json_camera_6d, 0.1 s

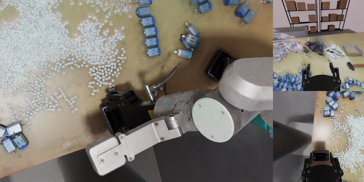R -34 50 664, -60 12 79, -38 -91 -15, 57. L -319 -203 345, -22 -97 12, 94 -18 30, 70. Camera 694, 30 8 -95
{"right": {"position": [-0.034, 0.050, 0.664], "rotation": [-0.698, 0.394, -0.598, -0.385, -0.911, -0.151], "gripper": 0.057}, "left": {"position": [-0.319, -0.203, 0.345], "rotation": [0.264, -0.182, -0.947, 0.939, -0.177, 0.296], "gripper": 0.070}}

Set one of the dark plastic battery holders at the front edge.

{"right": {"position": [-0.060, 0.065, 0.657], "rotation": [-0.731, 0.375, -0.570, -0.358, -0.922, -0.147], "gripper": 0.047}, "left": {"position": [-0.319, -0.203, 0.345], "rotation": [0.264, -0.182, -0.947, 0.939, -0.177, 0.296], "gripper": 0.070}}
